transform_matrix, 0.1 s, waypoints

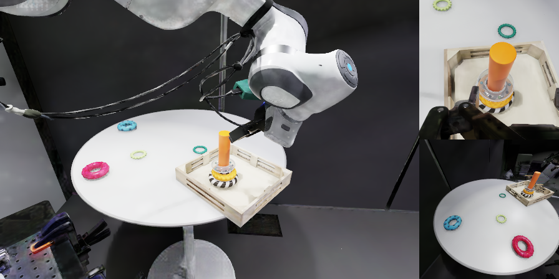R 670 -122 215, 15 71 -69, 99 -16 5, 88. Camera 179 -482 529, 62 62 -48, 72 -70 1
matrix: 0.078 0.986 0.151 0.670 0.686 -0.162 0.709 -0.122 0.723 0.048 -0.689 0.215; gripper: 0.088

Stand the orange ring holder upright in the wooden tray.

matrix: 0.105 0.989 0.102 0.658 0.700 -0.147 0.699 -0.122 0.706 -0.002 -0.708 0.215
